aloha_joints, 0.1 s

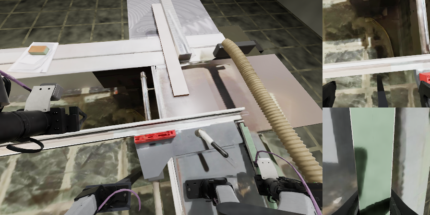R joints -88 66 30 -27 -2 -86, 16 -481 59, 5 -43 -90, -4 -90 43, 26. L joints 13 74 89 -79 6 11, 271 274 295, 45 0 -89, 1 -100 1, 90. Camera 133 -5 637, 42 -5 -90, -6 -100 3
[0.227, 1.288, 1.558, -1.383, 0.111, 0.193, 1.00, -1.530, 1.158, 0.516, -0.478, -0.036, -1.499, 0.28]

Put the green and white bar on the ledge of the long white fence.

[0.227, 1.288, 1.558, -1.383, 0.111, 0.193, 1.00, -1.539, 1.097, 0.542, -0.493, -0.082, -1.513, 0.00]
